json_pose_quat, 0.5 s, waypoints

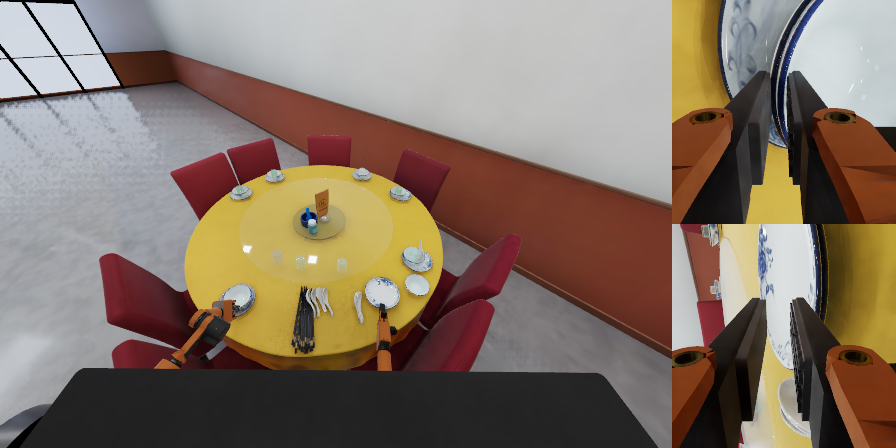R 479 -197 64, 93 -16 -34, -34 5 -94, 12. L 478 432 51, 49 10 -86, 85 17 50, 8. Base. Camera 54 3 958, 73 0 -68, 1 -100 1
{"right": {"position": [0.479, -0.197, 0.064], "rotation": [0.370, -0.530, 0.625, -0.439], "gripper": 0.012}, "left": {"position": [0.478, 0.432, 0.051], "rotation": [0.167, 0.611, 0.747, 0.201], "gripper": 0.008}, "base": [0.000, 0.000, 0.000]}

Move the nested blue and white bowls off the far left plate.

{"right": {"position": [0.470, -0.197, 0.091], "rotation": [0.372, -0.529, 0.622, -0.441], "gripper": 0.045}, "left": {"position": [0.475, 0.432, 0.056], "rotation": [0.166, 0.611, 0.748, 0.200], "gripper": 0.001}}
